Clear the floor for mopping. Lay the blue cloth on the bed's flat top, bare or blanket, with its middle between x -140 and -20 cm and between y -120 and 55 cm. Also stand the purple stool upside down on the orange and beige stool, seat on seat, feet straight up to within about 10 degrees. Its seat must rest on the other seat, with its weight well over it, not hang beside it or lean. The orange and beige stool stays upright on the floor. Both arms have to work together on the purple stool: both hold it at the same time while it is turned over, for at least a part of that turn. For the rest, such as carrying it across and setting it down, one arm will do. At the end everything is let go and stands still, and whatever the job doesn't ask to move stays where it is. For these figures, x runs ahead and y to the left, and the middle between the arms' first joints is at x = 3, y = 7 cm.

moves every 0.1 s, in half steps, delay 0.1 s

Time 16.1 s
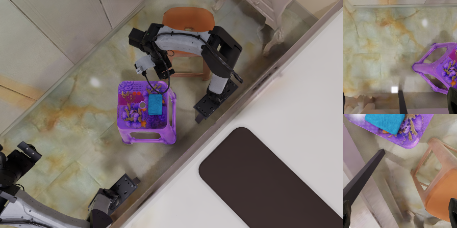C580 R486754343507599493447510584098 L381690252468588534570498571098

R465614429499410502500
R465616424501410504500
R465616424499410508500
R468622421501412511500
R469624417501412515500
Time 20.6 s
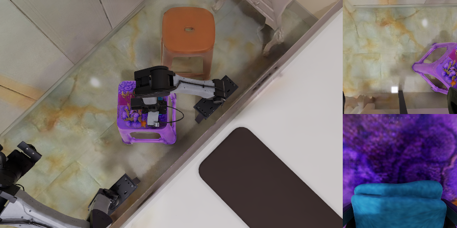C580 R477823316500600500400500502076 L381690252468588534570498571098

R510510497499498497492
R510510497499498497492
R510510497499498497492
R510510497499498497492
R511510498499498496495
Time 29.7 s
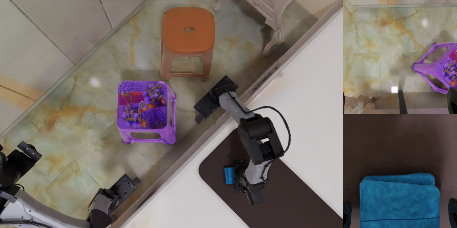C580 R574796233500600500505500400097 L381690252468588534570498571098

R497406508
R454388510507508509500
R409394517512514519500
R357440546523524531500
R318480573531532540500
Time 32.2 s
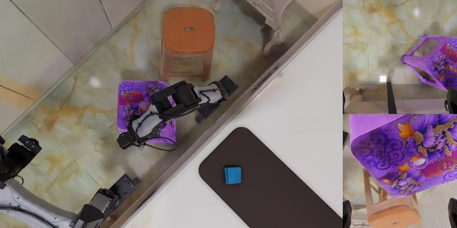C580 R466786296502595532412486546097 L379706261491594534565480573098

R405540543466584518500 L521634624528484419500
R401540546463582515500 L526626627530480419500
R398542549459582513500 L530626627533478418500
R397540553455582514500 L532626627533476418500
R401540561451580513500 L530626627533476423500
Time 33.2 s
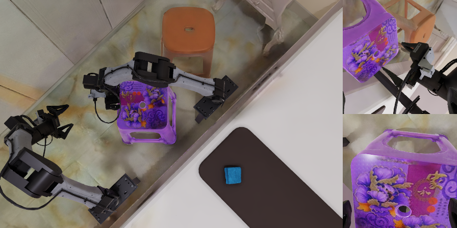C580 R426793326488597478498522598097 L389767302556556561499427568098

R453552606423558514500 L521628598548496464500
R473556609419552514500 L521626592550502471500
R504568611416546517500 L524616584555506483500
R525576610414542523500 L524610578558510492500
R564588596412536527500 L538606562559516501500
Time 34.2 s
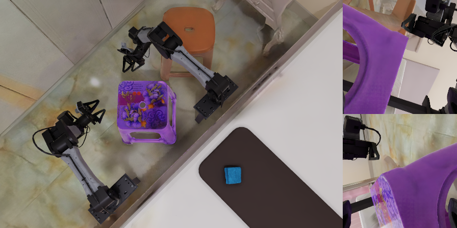C580 R444824370439540432529592527097 L407827322569516571495404526098

R566558462471512534500 L565538501541520516500
R540540457482506528500 L549516504531518513500
R518518472491502520500 L528496505523512508500
R507506486495502515500 L515492501515508505500
R508508488496502511500 L511496493510506501500
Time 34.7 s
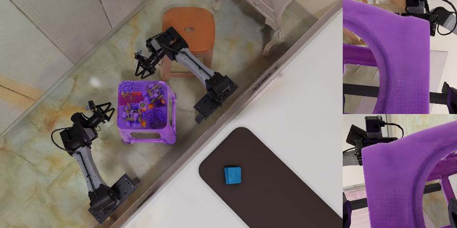C580 R451831365432524431519597516097 L415833324573510568504401510098

R512512485494502506500 L513502487506506500500
R514516484494502504500 L513502487504506499500
R514516484494502504500 L513504486504506499500
R514516484494502504500 L513504486504506499500
R514516484494502504500 L513504486504506499500
R514516484494502504500 L513504486503506499500
R514518484494502504500 L513506486503506499500
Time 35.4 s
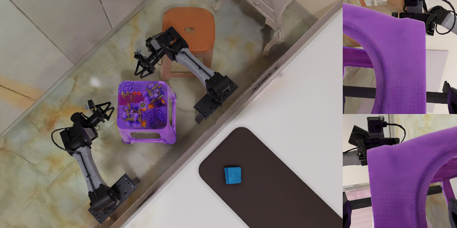C580 R451830366431523431517597515097 L415832324573510568505401509098

R514518484495502502500 L513506486503506499500
R513518486 L513506486503506499500
R507510492 L513506486503506499500
R503508497 L513506486503506499500
R503508499 L513506487503506499500
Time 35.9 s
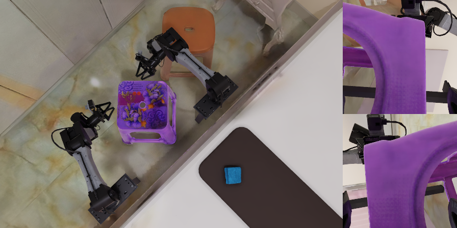C580 R452831364431521431516598513097 L416832324573509567505400508098

R503506499 L510506489
R503506499 L507504492
R503506499 L506502496
R503506499 L503502497
R503506499 L503502499
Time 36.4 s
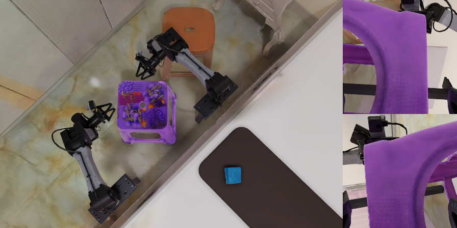C580 R452831364431521431516598513097 L416833322575509566505400508098

R503506499 L503502499
R503506499 L503502499
R503506497
R503506499
hold
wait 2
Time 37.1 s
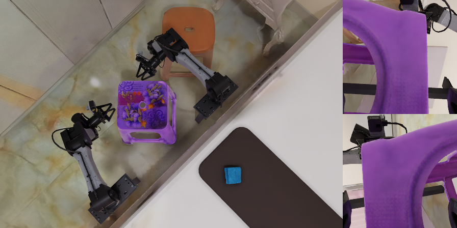C580 R453832363431520431516598513097 L417833322575509566504400508098

hold
hold
hold
hold
hold
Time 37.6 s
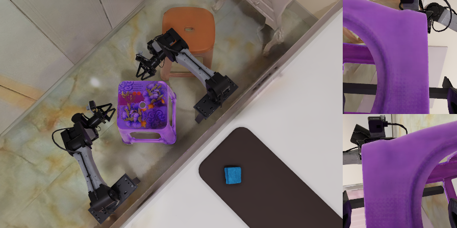C580 R452832363430520431515598513097 L417833322575508566504400508098

hold
R495498484498496499500 L514500507500504500500
R487498470498492499500 L531500515500508500500
R477498445498484499500 L557500524500514500500
R466498421498478499500 L578500531498518499500
R469496419501478498500 L573500527497518497500
R475496432501482498500 L560502523494514498500
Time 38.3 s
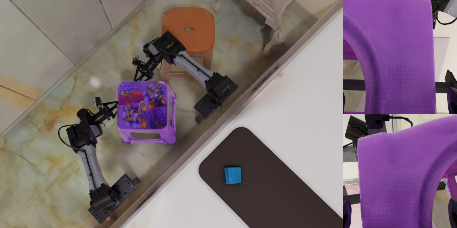C580 R448832353438520424514598514097 L429833327582508557506400504098

R483494462501490498500 L533502516494506498500
R478486490503496503500 L516502508492502497500
R482484502 L502502507494498498500
R483482507 L496502505494496498500
R483482507503498503460 L492502506494496498460
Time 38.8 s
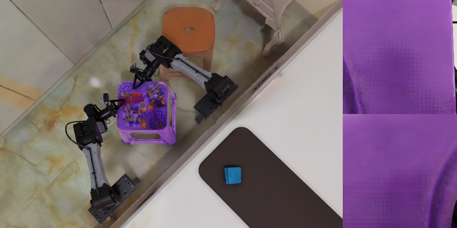C580 R448834347441520422515598513097 L435832328585508552506400505098

R483480507503498503460 L492504504496494499460
R485484506503498499460 L492504504496494499460
R497500501503498484460 L497510503489494496460
R497502501503498484460 L497512503485492495460
R497500501503498484460 L497512503484492497460
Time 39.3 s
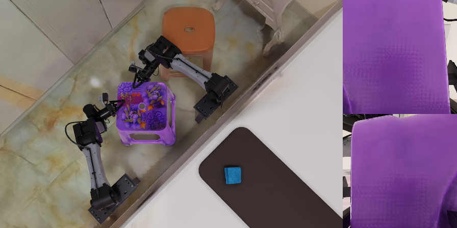C580 R447832347439513422505599513070 L434832328585506552507400500066

R496500505504496482460 L495510507484492497460
R496500505505496480460 L495510507484492497490
R495500507505496479460 L495510507484492497490
R495484507505496480490 L495494507485492495490
R495468507502496482490 L494478506485492495490
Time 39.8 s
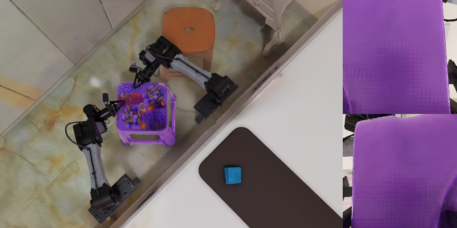C580 R447832347438513422505599513069 L434832328585506552507400500066

R497440509499496485490 L491448507487492494490
R492410518496496486490 L484420516487492494490
R486396527494498487490 L478406526488492492490
R484392535492498487490 L474404533488492492490
R486414533494500485490 L478426533490494492490
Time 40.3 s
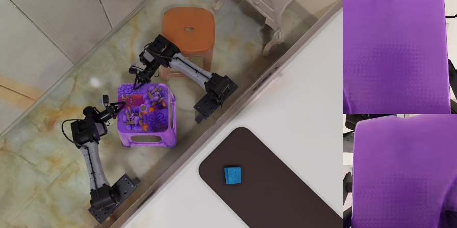C580 R448824345441511420502599512069 L436824325585506552507400500066

R491436526494500485490 L479448529490494492490
R492448523494502485490 L483460526490496492490
R492454523493502485490 L483464524488494492490
R492456523493502483490 L483466524488494492490
R490458522493502483490 L483468524488494492490
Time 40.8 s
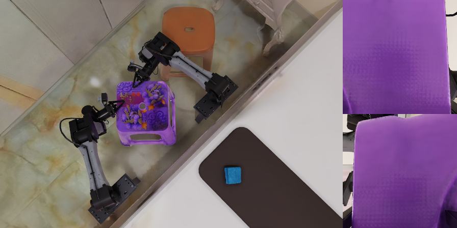C580 R448821345441511420501599513068 L436821325585505552506400500065

R490458522493502483490 L481470525489494494490
R490460522493502485490 L481470525489494494490
R490460524493502485490 L481472525489494494490
R490460524493502485490 L481472525489494494490
R490460524493502483490 L481472525487494494490
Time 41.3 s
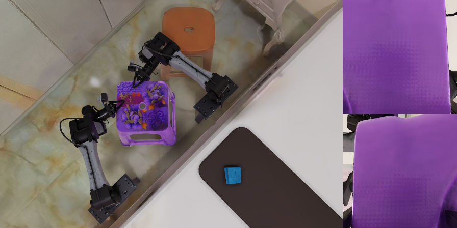C580 R448821345441511420501599513068 L436821325585505552506400500065

R490460522491502482490 L481472523487494494490
R490460522491502482490 L481472523487494494490
R490460522491502482490 L481472525487494494490
R490462522491502482490 L481472523487494494490
R490460522491502482490 L481472525487494494490
R490460522491502482490 L481472525487494494490
R500500500500500500490 L500500500500500500490
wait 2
R499494502496500494490 L494494504
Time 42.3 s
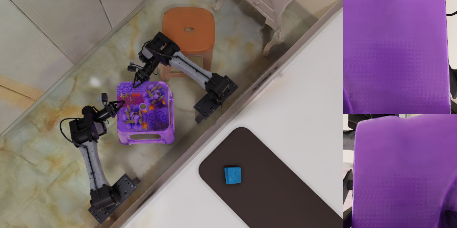C580 R448822345441511420497599516068 L436822325585505552508400496064

R498490506493502491490 L492490506493498495490
R498490506493502489490 L494490506493498495490
R498490506493502489490 L494490506493498495490
R498490506493502489490 L494490506493498495490
R498488506493502489490 L493490508493498495490
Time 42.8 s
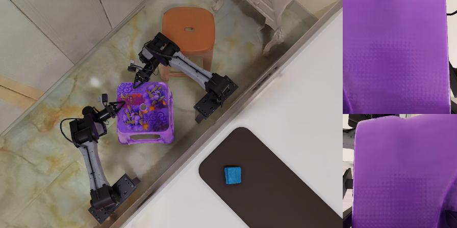C580 R448822345441511420496599516068 L436822325585505552508400496064

R498488506493502489490 L493488508493498495490
R497488508493502489490 L493490508493498495490
R497488508495502490490 L493490508495498496490
R497488508495502490490 L493490508495498496490
R497488508495500490490 L495490509495498496490
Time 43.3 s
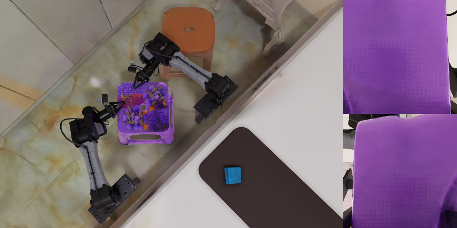C580 R448822344441510420497599515068 L436822324586505551507400498064

R494486511497500490490 L494488511
R494486511496500492490 L494488513
R497488509496500492490 L492490510
R497488509496500492490 L493490508
R497490508495502490490 L493492508
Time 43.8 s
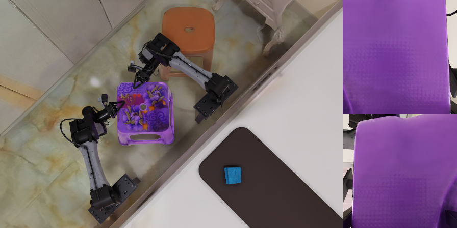C580 R448822345441511420497599515068 L436822325586505552507400497064

R500490506495502490490 L495492507
R500490506495502490490 L495492507494498498490
R497486509497500490490 L494488511
R494484511497500490490 L492488510
R494484511497500490490 L492486512
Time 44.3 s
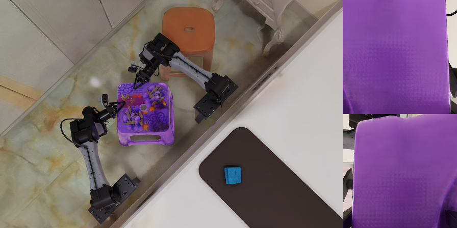C580 R448823344441510420497599515068 L436822324586505551507400498063

R494484511497500490490 L492486512
R494484511495500490490 L494486511
R494466511500500494490 L492470510501496503490
R494450511505498498490 L493454508504496506490
R489394513516496510490 L489406509519492519490
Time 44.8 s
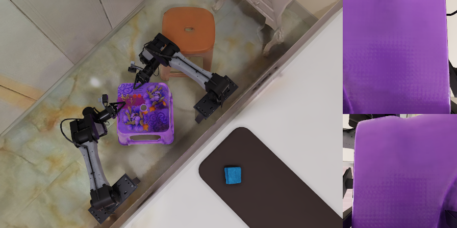C580 R449823342441510420496599515068 L437822323586506552508400497063

R479342524531494521490 L479358518534488531490
R472294533545494535490 L471318524552484545490
R468274538556496545490 L465304528563482556490
R479288524564496558490 L473320516574482568490
R492308510566498567490 L482338504579482576490
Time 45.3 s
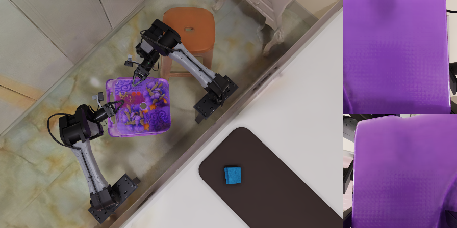C580 R448790342442516420474589537068 L437792322581510557530408475063

R504338499567498576490 L491366495582484581490
R512356496569498583490 L496382492584484586490
R514368496573498589490 L495392496589486592490
R513368498577496596490 L494390500594486596490
R513370500582496600490 L492390506597488599490
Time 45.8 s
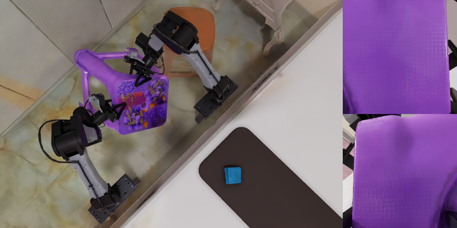C580 R455767335438521424442553562067 L443772316574519565562443446063

R512372502586496606490 L491388507600488602490
R514378503590496607490 L492390510603490606490
R514382503593496610490 L492388512607490607490
R509386510596496614490 L490388518610492610490
R508386513600496619490 L488386521612492611490
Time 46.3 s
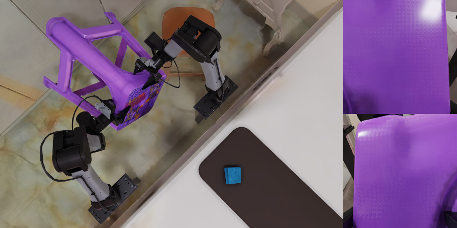C580 R463753330431521431429498571066 L447759313565522573575500434063

R501388522604496621490 L483384530615494614490
R495386526609496625490 L480380533619496615490
R483386536613496626490 L471378541623498616490
R474384544619496628490 L465376545624498619490
R465376551621494628490 L461384552615500609490
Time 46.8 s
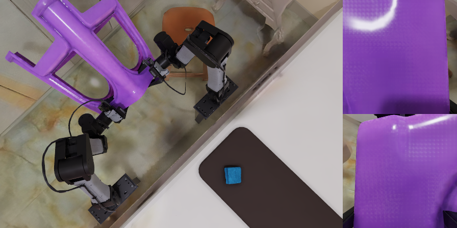C580 R464746331423514438443441557065 L446751317555518581561558446063

R461368558624492630490 L458392553606502602490
R455364563626490630490 L456412553589504590536
R449358567631490630490 L456434553574504579536
R454364565621492620490 L461454546559504563529
R462362555619492615490 L464490538536500544500
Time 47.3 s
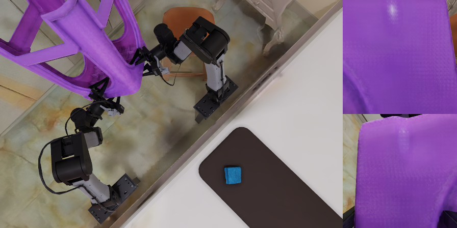C580 R457740342420508441469410530065 L439737328553504585524595481098

R474364533611490608490 L428500494518484527500
R484366516603490599490 L392498458511470518500
R486360504599496593490 L356498414502454511500
R485354499598504591490 L345488391501446509500
R477320505597532593490 L370478392501450509500
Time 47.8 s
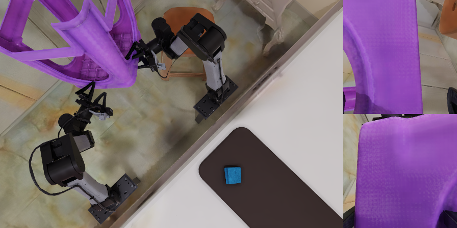C580 R454738347418507443480404518065 L418742318535508593521597484098

R470284513598560597490 L394482402499456508500
R473246529591592599490 L430490427498466506500
R477212549583614603490 L451494447498474506500
R486220582565632599490 L472496471498484506500
R500232610548644595490 L481494487500488506500
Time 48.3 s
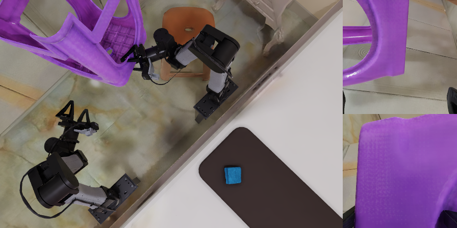C580 R449732346403515482483402509065 L404741304517511598524596486098

R516286637531652581490 L487492494502492507500
R529328654518658570490 L487494495502492507500
R544376672520664560490 L487494495500492506500
R550416685520670551490 L487494495500492506500
R560446701529672546490 L487494495502492507500
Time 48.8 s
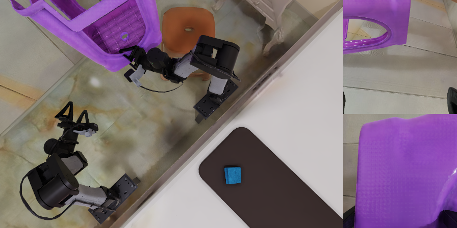C580 R450746361418531548474405518065 L404741304516511598524596485098

R565454711539674545490 L487492495502492507500
R583460730552676545490 L487492495502492507500
R604472743561676544490 L487492495502492507500
R636486755565666544490 L487492495502492507500
R669500753566658542490 L487492495502492507500
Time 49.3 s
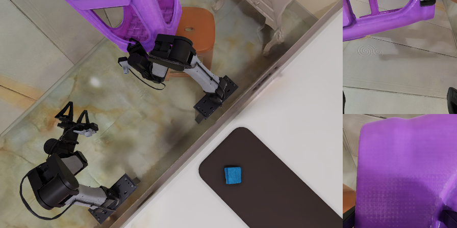C580 R457775395476532592471408525065 L404741304516511598524596485098

R694504730564638541490 L489492496502492507500
R693496694561616538490 L492494497501494504500
R660482650561588538490 L494498498
R624476623562568536490
R573458576558548533490
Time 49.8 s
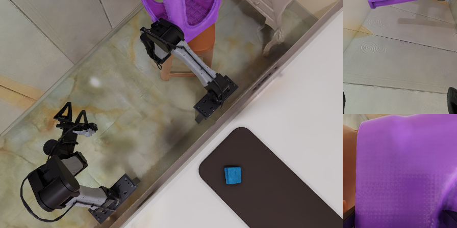C580 R492806434530521593486404526065 L403740303513510599522597487098

R536444544552536527490
R512424521547528523490
R499414516545524522490
R502426511540522520490
R507444505534522518490
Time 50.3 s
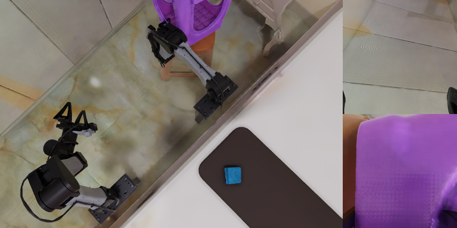C580 R496815438533516593491402520065 L402740303512511599522597487098

R511462498526520515490
R516480491519516511490
R515476488517516506490
R514472490515514501490
R513470492511514498490
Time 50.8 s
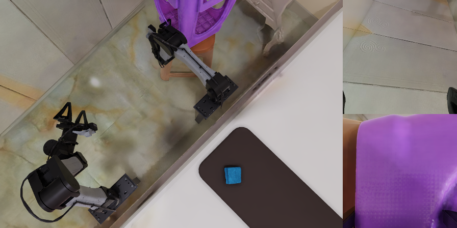C580 R496817438534514593499401515065 L402740303512511599522597487098

R511470491511514498490
R513470492510514497490
R511470491510514497490
R513470492510514497490
R513470492510514497490
R513470492510514497490
R513470492510514497490
R513470492510514497490
R513470492509514499490
R513470492509514499490
R513472494509514499490
R512472496509512499490
R511472498509512499490
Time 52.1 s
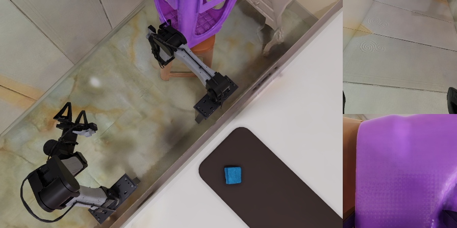C580 R496817437535513593499401515065 L402740303512511599522597487098

R513472498509512499490
R513472498509512499490
R513472498509512499490
R513472498509512499490
R511472498509512499490
R511472498509512499490
R511472499510512501490
R509474503511510504490
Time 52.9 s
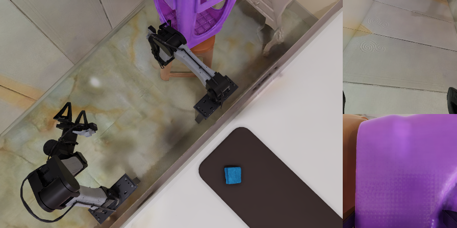C580 R497817437536513592495401515065 L402740303512511599522597487098

R509474505511508506490
R507474505510508508490
R506472506510508508490
R506472506510508508490
R506472506510508508490
R506472506510508508490
R504472506510508508490
R504474508510508508490
